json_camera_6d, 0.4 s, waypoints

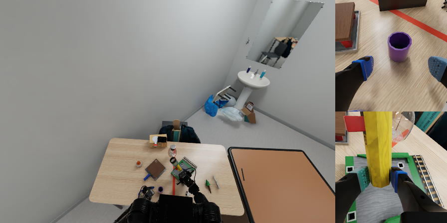R 112 494 1066, -36 -23 90, 80 -58 17, 30. L -86 629 994, 67 -2 74, 61 58 -54, 83. Camera 1195, 2 -70 -72
{"right": {"position": [0.112, 0.494, 1.066], "rotation": [-0.485, -0.781, -0.393, 0.797, -0.580, 0.169], "gripper": 0.030}, "left": {"position": [-0.086, 0.629, 0.994], "rotation": [0.418, -0.818, -0.396, 0.615, 0.575, -0.539], "gripper": 0.083}}

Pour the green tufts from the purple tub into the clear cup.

{"right": {"position": [0.112, 0.494, 1.066], "rotation": [-0.478, -0.789, -0.386, 0.805, -0.570, 0.167], "gripper": 0.000}, "left": {"position": [-0.083, 0.628, 0.997], "rotation": [0.416, -0.815, -0.402, 0.614, 0.579, -0.537], "gripper": 0.084}}
